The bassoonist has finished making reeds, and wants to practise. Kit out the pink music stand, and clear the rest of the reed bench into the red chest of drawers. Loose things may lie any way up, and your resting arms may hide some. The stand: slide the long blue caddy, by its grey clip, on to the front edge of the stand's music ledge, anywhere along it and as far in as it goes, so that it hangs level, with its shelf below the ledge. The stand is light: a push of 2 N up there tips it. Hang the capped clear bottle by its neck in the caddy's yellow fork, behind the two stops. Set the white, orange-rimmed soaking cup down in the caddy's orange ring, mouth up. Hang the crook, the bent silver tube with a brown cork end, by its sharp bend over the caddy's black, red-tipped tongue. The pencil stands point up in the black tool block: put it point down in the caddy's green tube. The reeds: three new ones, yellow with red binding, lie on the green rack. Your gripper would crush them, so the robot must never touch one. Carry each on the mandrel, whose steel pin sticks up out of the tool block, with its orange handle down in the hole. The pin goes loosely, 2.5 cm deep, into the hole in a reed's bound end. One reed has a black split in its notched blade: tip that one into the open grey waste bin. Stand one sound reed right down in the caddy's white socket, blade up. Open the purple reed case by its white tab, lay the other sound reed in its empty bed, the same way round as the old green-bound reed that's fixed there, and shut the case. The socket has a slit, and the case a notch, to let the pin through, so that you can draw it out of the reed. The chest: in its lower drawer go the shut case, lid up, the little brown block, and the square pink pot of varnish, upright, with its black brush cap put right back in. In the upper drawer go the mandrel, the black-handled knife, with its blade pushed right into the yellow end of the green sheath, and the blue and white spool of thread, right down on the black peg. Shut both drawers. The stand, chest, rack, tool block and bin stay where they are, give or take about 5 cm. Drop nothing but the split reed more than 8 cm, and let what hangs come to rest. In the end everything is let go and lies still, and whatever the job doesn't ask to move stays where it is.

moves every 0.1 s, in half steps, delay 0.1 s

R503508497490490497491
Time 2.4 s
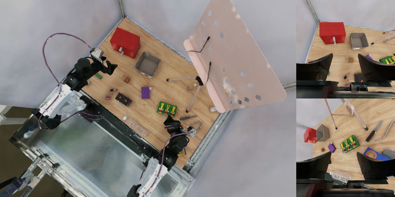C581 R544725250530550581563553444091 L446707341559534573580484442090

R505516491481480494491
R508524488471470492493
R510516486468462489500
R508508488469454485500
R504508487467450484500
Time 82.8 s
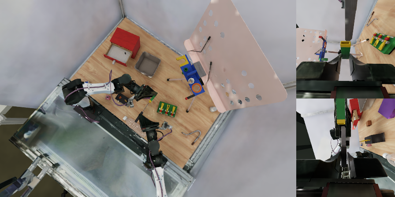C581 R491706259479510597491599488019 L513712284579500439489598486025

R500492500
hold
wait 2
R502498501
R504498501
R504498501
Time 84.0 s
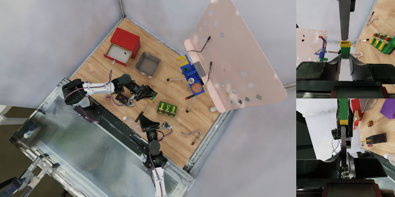C581 R492705259479509597491599489019 L513712284579500439489598486025

R501506502
R501506502
R502506501
R500504500
R500506500
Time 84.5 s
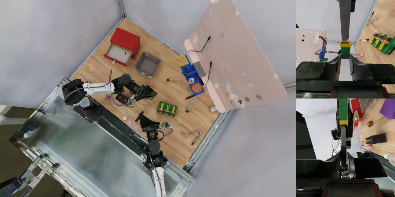C581 R492705259479509597491599489019 L513712284579500439489598486025

R500506500
R500506500
R500506500
R500506500
R500506500
R500506500
R500508500
R500508500
R500508500
R500508500
R500508500
R500510500
R500510500
R500510500
R500510500
R500510500
R500510500
R500510500
R500510500
R500508500
R500504500
hold
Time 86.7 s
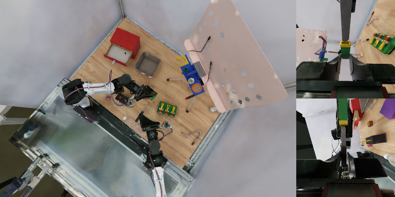C581 R492705259479509597491599489019 L513712284579500439489598486025

hold
R501502502
R505502506
R508504509
R509504511
R507502512
R503502511
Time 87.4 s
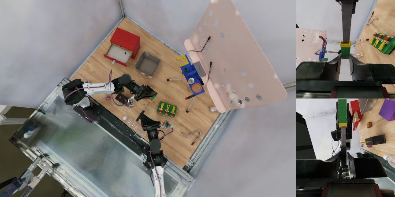C581 R493706260480510597490599488019 L513712284579500439489598486025

R505500512
R505500512
R507500510
R507502512
R504502507
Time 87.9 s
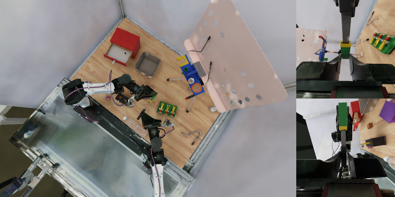C581 R494706263480509598490599489019 L513712284579500439489598486025

R501502504
hold
hold
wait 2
R503504505
R506504508
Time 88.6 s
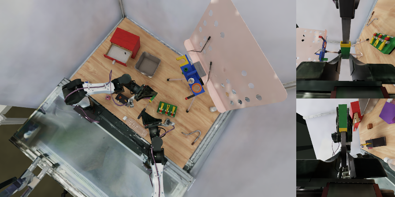C581 R495706263480509597490599489019 L513712284579500439489598486025

R507502510
R509502513
R509502513
R507502512
R507500512
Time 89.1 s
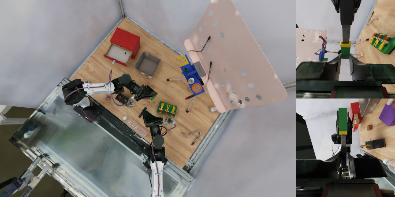C581 R497707266479509597490599489019 L513712284579500439489598486025

R509500513
R507502512
R509502513
R509500513
R507502512
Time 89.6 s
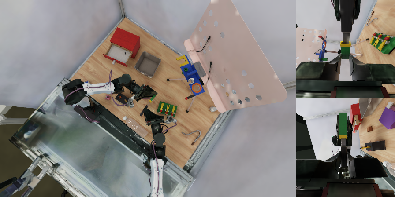C581 R498708268479509598490599489019 L513712284580500440489598486025

R509502513
R510502515
R508504515
R510502515 L499498498
R510500515 L499498496
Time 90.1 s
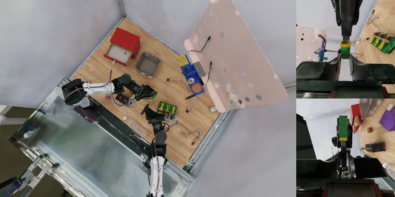C581 R500708270479508597490599490019 L513712285581501441489598485025

R511500514 L498498493
R510500515 L498498491
R512500516 L497498489
R513502518 L498496487500506500490
R515500519 L498496485500506500490
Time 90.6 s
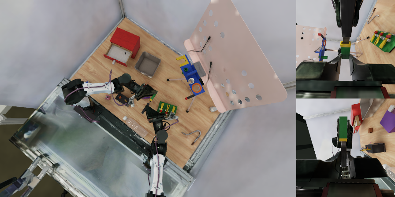C581 R501708272477507597491599491019 L513712286582501442489598485025

R515500519 L498496485501508498490
R514502517 L498494485501506498490
R509504511 L498492487501506496490
R509502511 L498492487501506496490
R508502509 L498492485501506496490
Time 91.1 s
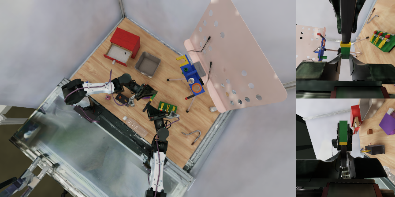C581 R502709274477508597490599490019 L513713286582501442488598485025

R508502509 L498492485501506496490
R507502506 L498492485501506496490
R507502506 L498492485501506496490
R507502506494502500490 L498492485501506496490
R507502506 L498492487501506496490
R509504511 L498492487501506496490
R510506515494500500490 L498492487501506496490
R513506520493498502490 L498492487501506496490
